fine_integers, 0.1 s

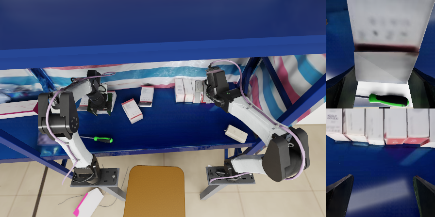R 336 -222 166, 76 1 -65, 1 -100 1, 87. L 325 319 46, 19 1 -98, 0 -100 -1, 67. Camera -194 -6 848, 56 0 -83, -1 -100 -1
33561,-22203,16587,-28484,-224,-13232,8659,32466,31852,4562,-31205,53,-2995,6721

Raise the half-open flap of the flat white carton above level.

33554,-22199,16599,-28479,-226,-13229,8700,30100,31342,4905,-31237,347,2095,5982
